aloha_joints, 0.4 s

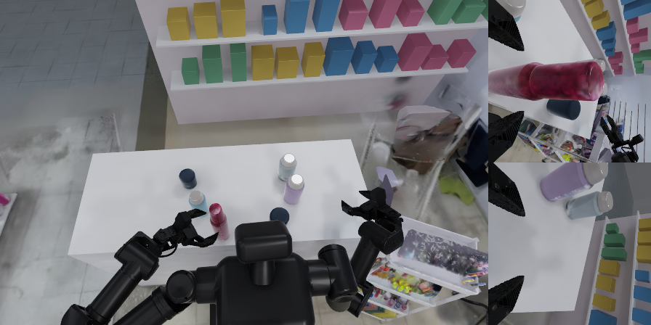R joints 6 -11 -45 -130 26 50 88, 382 -440 113, 75 33 -57, 40 -92 0, 95. L joints 79 55 72 -160 62 28 -27, 268 155 195, 43 -73 -53, -86 -51 -1, 95. Camera -125 40 1302, 52 -1 -86, -6 -100 -2
[1.380, 0.964, 1.258, -2.797, 1.088, 0.495, -0.465, 1.00, 0.110, -0.188, -0.793, -2.266, 0.445, 0.878, 1.536, 1.00]

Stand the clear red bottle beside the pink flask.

[1.397, 1.109, 1.217, -2.779, 1.126, 0.481, -0.319, 0.96, 0.110, -0.188, -0.793, -2.266, 0.445, 0.878, 1.536, 1.00]
